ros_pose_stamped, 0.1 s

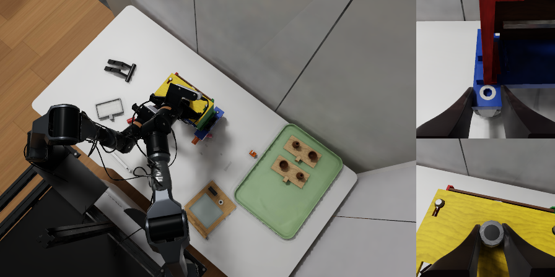R 418 47 224, 67 21 -71, 29 -96 -1, 24. L 373 124 61, 87 4 -50, 4 -100 0, 30. Camera 204 -239 1191, 16 14 -98, 64 -77 0
right_pose: {position: {x: 0.4181, y: 0.0470, z: 0.2241}, orientation: {x: -0.915, y: -0.134, z: -0.375, w: 0.062}}
right_gripper: {position: 0.0245}
left_pose: {position: {x: 0.3734, y: 0.1240, z: 0.0614}, orientation: {x: -0.865, y: -0.018, z: -0.501, w: 0.010}}
left_gripper: {position: 0.0300}

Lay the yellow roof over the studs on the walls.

right_pose: {position: {x: 0.4214, y: 0.0478, z: 0.2238}, orientation: {x: -0.914, y: -0.132, z: -0.379, w: 0.064}}
right_gripper: {position: 0.0000}
left_gripper: {position: 0.0000}
